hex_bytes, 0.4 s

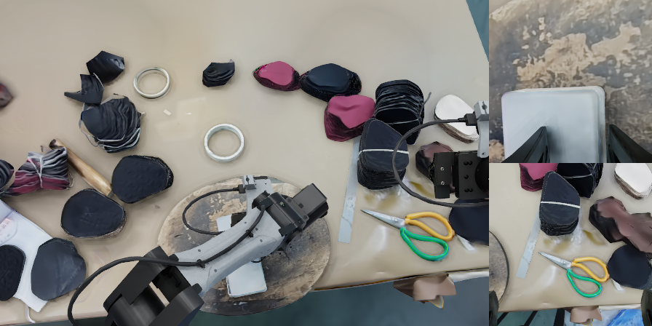R 345 701 300, -4 88 48, 100 0 8, 97. L 4 954 280, -29 90 33, 95 24 18, 42. Camera 1017, 0 91 40, 100 0 0

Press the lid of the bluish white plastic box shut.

7FB7FB7FB80080080000A807803802800800800975
